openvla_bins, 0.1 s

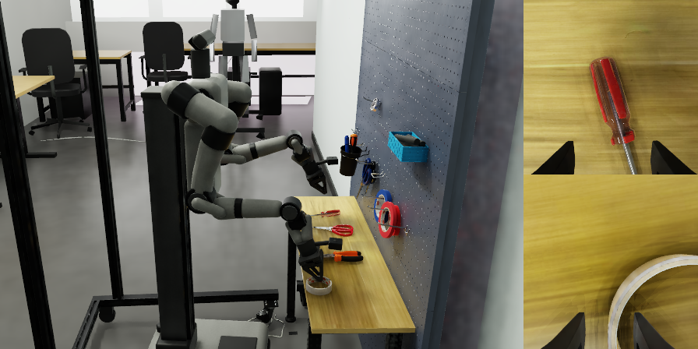R 184 322 1697, 40 88 26, -15 34 -93, 25. L 248 60 2140, 51 81 29, 0 34 -94, 39. Base. Camera 907, 0 -94 -34

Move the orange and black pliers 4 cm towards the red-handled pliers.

131 105 130 129 129 117 86 128 128 128 128 128 128 112 128 128 128
